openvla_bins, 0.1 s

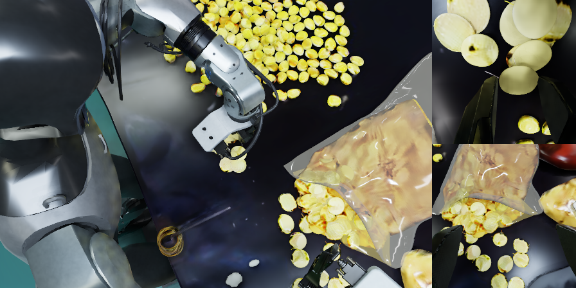R 195 176 491, 56 -36 75, 72 66 -22, 82. L 43 -27 724, -1 31 95, -58 -78 24, 34. Camera 704, 0 -32 -95

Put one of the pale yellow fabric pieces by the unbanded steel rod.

128 128 128 128 128 128 255 110 119 130 129 128 129 70
